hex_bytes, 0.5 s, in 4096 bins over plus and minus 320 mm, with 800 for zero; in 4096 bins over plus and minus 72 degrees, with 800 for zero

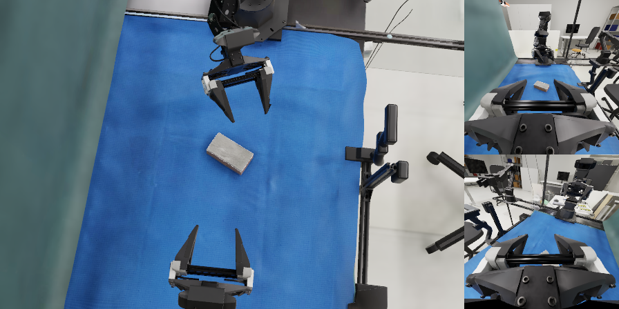R 36 954 378, 30 20 -93, -94 -11 -32, 69. L -28 901 105, 9 12 99, 100 0 -9, 69. Camera 1166, 0 96 28, 100 0 0

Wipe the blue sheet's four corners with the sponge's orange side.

55F9737CEB3B6E7764000800800800800800800000
